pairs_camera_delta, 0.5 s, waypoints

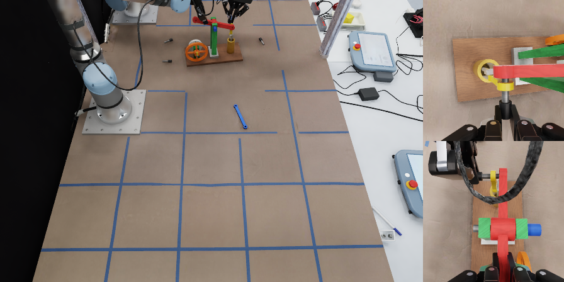R -29 -551 1275, 32 43 84, 14 86 -49, 13. L 93 -583 1345, -24 61 75, -96 -5 -26, 13. Camera 1018, 0 -51 -86

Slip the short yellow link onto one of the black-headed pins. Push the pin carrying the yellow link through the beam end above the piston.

R: position x=+0 y=+0 z=+0 grip=-12 | L: position x=+0 y=-1 z=-5 rotation rx=+4.7 ry=-0.3 rz=+0.2 grip=-13
